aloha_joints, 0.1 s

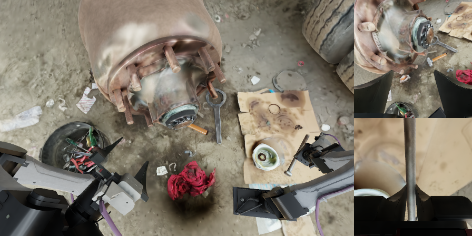R joints -56 149 56 29 -10 -20, 223 -603 98, 39 -25 -89, -54 -84 0, 16. L joints -110 52 66 -70 -72 -26, 103 131 633, 84 -48 -25, -54 -70 -47, 87. Camera 58 -1 1042, 33 7 -94, 9 -99 -4
[-1.913, 0.910, 1.150, -1.228, -1.263, -0.459, 1.00, -0.970, 2.597, 0.972, 0.505, -0.182, -0.357, 0.19]

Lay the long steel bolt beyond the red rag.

[-1.913, 0.910, 1.150, -1.228, -1.263, -0.459, 1.00, -0.967, 2.592, 0.970, 0.508, -0.190, -0.359, 0.00]
